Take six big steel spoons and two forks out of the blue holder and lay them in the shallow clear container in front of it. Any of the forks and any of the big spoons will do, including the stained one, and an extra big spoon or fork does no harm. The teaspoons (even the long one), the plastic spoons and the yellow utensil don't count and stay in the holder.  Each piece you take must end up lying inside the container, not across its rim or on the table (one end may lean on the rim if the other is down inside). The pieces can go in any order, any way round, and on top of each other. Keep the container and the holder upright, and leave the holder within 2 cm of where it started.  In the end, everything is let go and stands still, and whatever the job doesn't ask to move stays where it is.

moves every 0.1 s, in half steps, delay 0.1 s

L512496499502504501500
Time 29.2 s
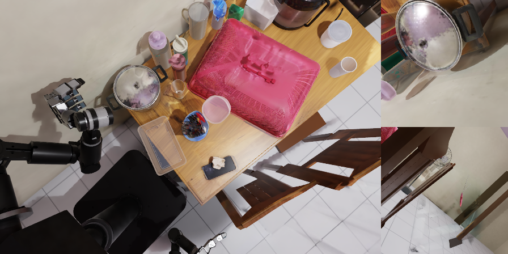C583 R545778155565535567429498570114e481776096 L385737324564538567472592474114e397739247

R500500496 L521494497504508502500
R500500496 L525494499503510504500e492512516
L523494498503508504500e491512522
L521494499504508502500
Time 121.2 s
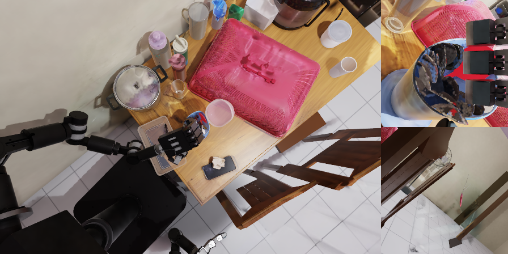C583 R545778155565535567429498570114e481776096 L502780278518589542545454577029e372757277

L497500501496498494492
L496496500494496486492
L497498501495498491492
L500502500496500498491
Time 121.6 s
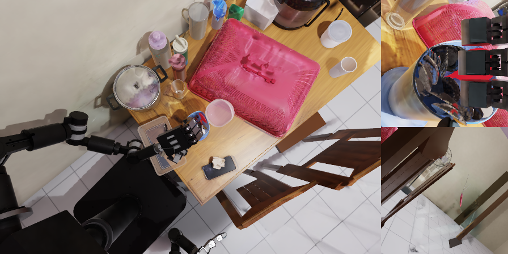C583 R545778155565535567429498570114e481776096 L501779279523589539541455579016e372757276

L503504499496502498500
L503504499495502497500
L502506501
L502504501496500500500
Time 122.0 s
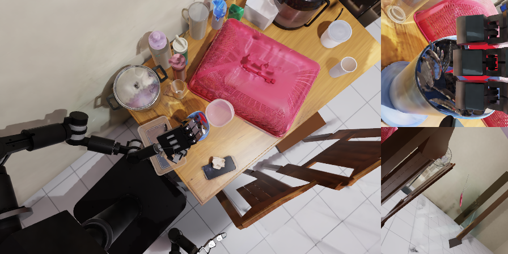C583 R545778155565535567429498570114e481776096 L502781278524590536541457580012e372757276

L502504501494500499500
L502504501495500497500
L502504501495502497500
hold
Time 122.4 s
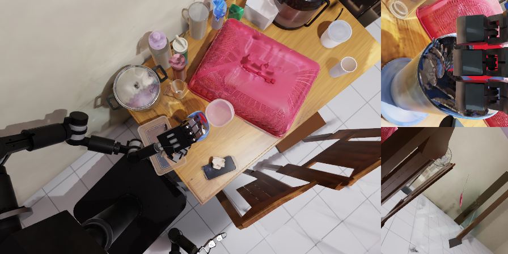C583 R545778155565535567429498570114e481776096 L502781278525591532541460582012e372757276

hold
hold
hold
hold
L498494499510502498514
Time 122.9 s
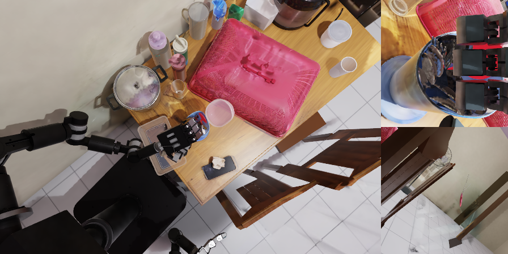C583 R545778155565535567429498570114e481776096 L502781278526591531541461582012e372757277

L498486499521504497514
L498486499521504499516
L498490499516504499512
L501500503512504503515
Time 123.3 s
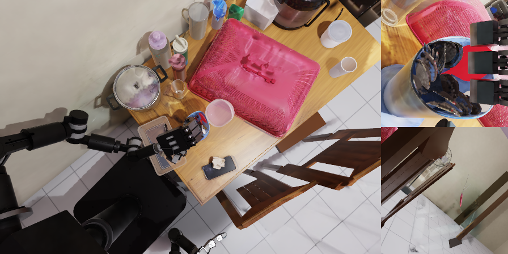C583 R545778155565535567429498570114e481776096 L502779278528587541543450575037e372756278

L502504505506504505512
L503510508500504509516
L505514509497504510512
L509500513499498506496
